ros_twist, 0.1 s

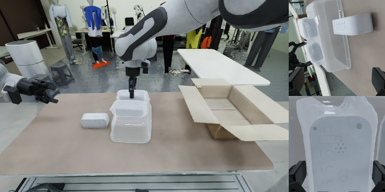R 529 4 149, -14 5 -99, -99 7 14, 80. L 492 397 170, -2 -91 -40, 21 39 -90, 85. Camera -102 -39 556, 83 -3 -56, -4 -100 -1

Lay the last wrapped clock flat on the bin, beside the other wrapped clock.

right_twist: {linear: {x: -0.003, y: 0.000, z: 0.001}, angular: {x: 0.00, y: 0.04, z: 0.02}}
right_gripper: {position: 0.040}
left_twist: {linear: {x: 0.000, y: 0.000, z: 0.000}, angular: {x: 0.00, y: 0.00, z: 0.00}}
left_gripper: {position: 0.085}
